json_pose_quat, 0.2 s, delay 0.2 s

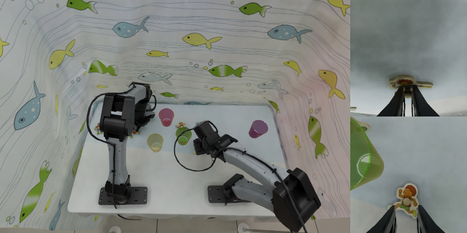R 211 -113 73, 42 10 -90, 23 -97 0, 26. L 319 206 19, -31 27 -91, -65 -76 0, 12. Camera -108 27 891, 50 -2 -87, -2 -100 2
{"right": {"position": [0.211, -0.113, 0.073], "rotation": [0.027, -0.969, -0.110, -0.220], "gripper": 0.026}, "left": {"position": [0.319, 0.206, 0.019], "rotation": [0.073, -0.918, 0.337, 0.198], "gripper": 0.012}}

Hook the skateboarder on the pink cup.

{"right": {"position": [0.211, -0.113, 0.074], "gripper": 0.025}, "left": {"position": [0.309, 0.183, 0.077], "rotation": [0.023, -0.956, 0.286, 0.054], "gripper": 0.008}}
